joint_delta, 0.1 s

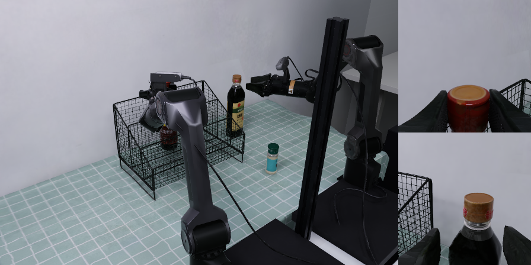R joints -20 99 -40 -51 -65 22, 434 -269 228, 89 46 -3, 46 -88 5, 51. L joints -16 114 -73 40 -51 -34, 511 44 276, 71 -70 6, -70 -71 0, 30. Camera -473 694 735, 69 -55 -48, -62 -78 0

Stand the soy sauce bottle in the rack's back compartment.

R505515478517512532501 L499501500499499502470
